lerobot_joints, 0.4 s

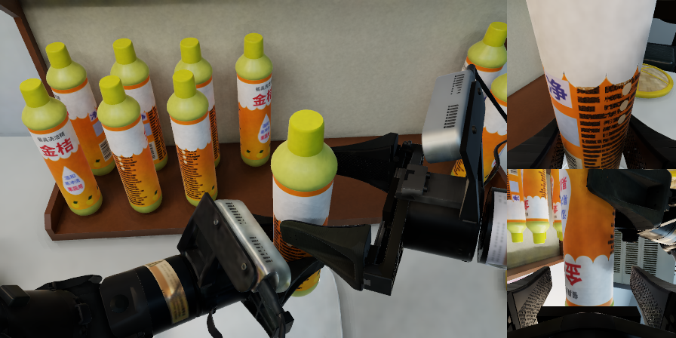R joints 24 74 -38 -68 -42 53, 257 -18 270, 41 89 -18, -91 42 1, 83. L joints -36 89 -30 35 -48 -21, 265 -13 183, 48 -85 -21, -87 -49 0, 42. Camera 22 32 550, 69 0 -72, -1 -100 -1
{"right_j1.pos": 24.3, "right_j2.pos": 73.7, "right_j3.pos": -37.7, "right_j4.pos": -68.2, "right_j5.pos": -42.2, "right_j6.pos": 53.4, "right_grip.pos": 83, "left_j1.pos": -35.9, "left_j2.pos": 89.0, "left_j3.pos": -30.4, "left_j4.pos": 35.1, "left_j5.pos": -48.3, "left_j6.pos": -21.5, "left_grip.pos": 42}

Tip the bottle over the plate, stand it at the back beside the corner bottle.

{"right_j1.pos": 28.0, "right_j2.pos": 77.6, "right_j3.pos": -40.6, "right_j4.pos": -62.2, "right_j5.pos": -39.3, "right_j6.pos": 48.9, "right_grip.pos": 42, "left_j1.pos": -35.9, "left_j2.pos": 89.0, "left_j3.pos": -30.5, "left_j4.pos": 35.1, "left_j5.pos": -48.4, "left_j6.pos": -21.4, "left_grip.pos": 0}
